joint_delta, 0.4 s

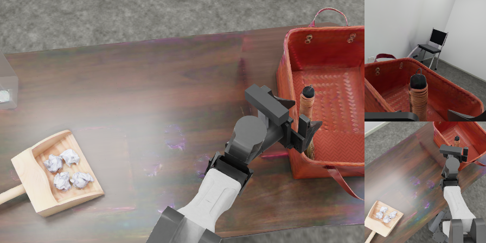R joints -55 82 35 44 22 -16, 180 -386 200, 23 -97 -3, -93 -23 29, 74. Camera -55 8 1050, 36 -16 -92, -41 -91 0

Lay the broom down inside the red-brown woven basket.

R488558559512466499499
